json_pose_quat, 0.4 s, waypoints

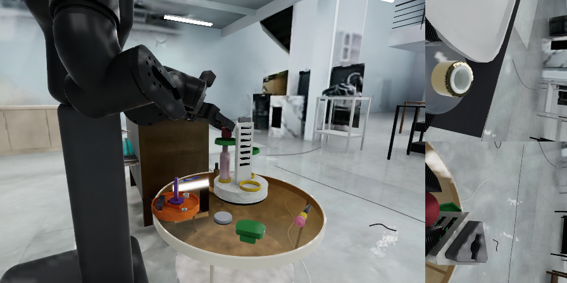R 407 -11 262, 84 23 -49, 27 -96 1, 39. L 464 675 351, 81 41 -42, 45 -89 -1, 65. Camera -2 -698 377, 44 87 -21, 89 -45 1
{"right": {"position": [0.407, -0.011, 0.262], "rotation": [0.064, -0.855, -0.119, -0.501], "gripper": 0.039}, "left": {"position": [0.464, 0.675, 0.351], "rotation": [0.126, -0.821, -0.193, -0.523], "gripper": 0.065}}

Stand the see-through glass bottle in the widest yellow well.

{"right": {"position": [0.405, -0.010, 0.247], "rotation": [0.070, -0.856, -0.126, -0.497], "gripper": 0.025}, "left": {"rotation": [0.129, -0.819, -0.197, -0.523], "gripper": 0.051}}
